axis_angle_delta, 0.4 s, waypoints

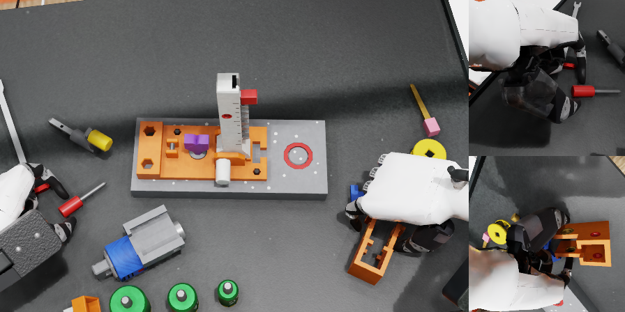R 287 -162 9, -14 10 -98, 58 81 0, 44, tips 11 76 185, 0 134 184, -11 82 116, -28 85 117, -46 87 119. L 373 198 7, 12 -55 -83, -98 -22 1, 26, tips 6 -82 184, -4 -125 180, -16 -83 118, -33 -83 117, -51 -87 118. Camera 94 36 769, 39 -5 -92, -14 -99 0

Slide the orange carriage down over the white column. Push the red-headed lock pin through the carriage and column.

right position: 0.0 0.0 -0.1; rotation: -0.40 -0.22 0.89 0.5; gripper: 0.0; thumb: 0.0 0.4 -0.1; index: 0.0 -0.6 -0.1
left position: -0.1 0.1 0.0; rotation: 0.18 0.40 0.90 0.5; gripper: 0.0; thumb: 0.0 -0.5 -0.2; index: 0.0 0.5 -0.2
